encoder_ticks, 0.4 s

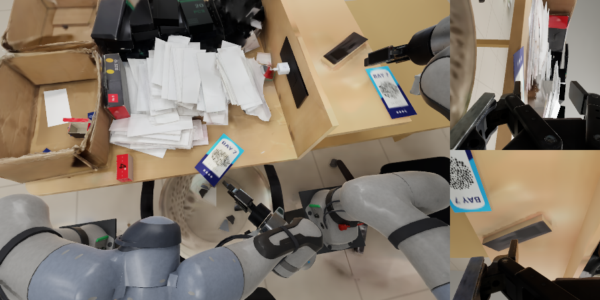R joints -2 -63 -8 -158 -5 125 -6, 349 -507 395, 48 -1 -87, -1 100 -2, 88. L joints -107 69 11 -66 40 68 -55, 114 -76 49, 77 62 -14, 10 9 99, 60. Camera -12 0 852, 33 -9 -94, -15 -99 5
2023,1326,1962,245,1992,3469,1977,88,830,2835,2170,1301,2499,2818,1427,60

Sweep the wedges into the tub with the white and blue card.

2023,1326,1962,245,1992,3469,1977,88,830,2827,2172,1291,2497,2821,1426,60
